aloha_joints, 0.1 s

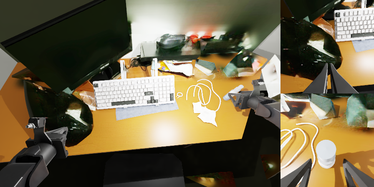R joints -3 54 28 -70 -54 10 7, 530 -463 71, 78 14 -61, 17 -98 -1, 57. L joints -25 -61 -44 137 46 60 -7, 327 291 180, 77 -1 -64, -1 -100 1, 5. Torso joints 18. Base. Camera 218 24 624, 50 0 -87, -1 -100 0
[-0.433, -1.073, -0.767, 2.390, 0.810, 1.044, -0.123, 0.05, -0.057, 0.940, 0.484, -1.228, -0.940, 0.167, 0.117, 0.57, 0.018, 0.000, 0.000, 0.000]

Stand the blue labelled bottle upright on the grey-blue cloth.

[-0.433, -1.073, -0.767, 2.390, 0.810, 1.044, -0.123, 0.05, -0.074, 0.924, 0.493, -1.204, -0.931, 0.176, 0.114, 0.58, 0.018, 0.000, 0.000, 0.001]
